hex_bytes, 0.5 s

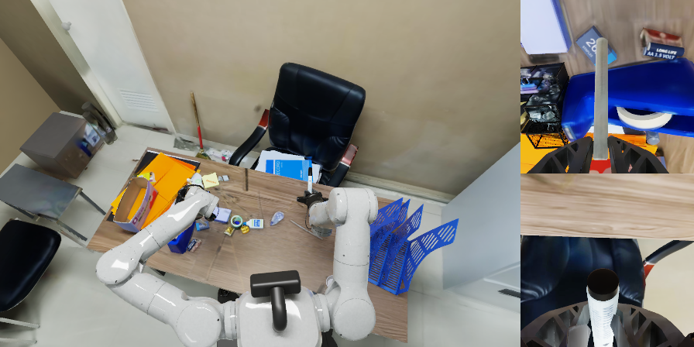R 206 1146 645, -6 55 83, -99 -14 2, 17. L -309 1098 504, -35 91 22, -40 7 -92, 10. Camera 1284, -2 84 54, 100 2 0

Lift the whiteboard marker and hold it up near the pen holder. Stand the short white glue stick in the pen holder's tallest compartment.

7DCA0580664877E6E4FFF6F47C676A80365C8FEFFF
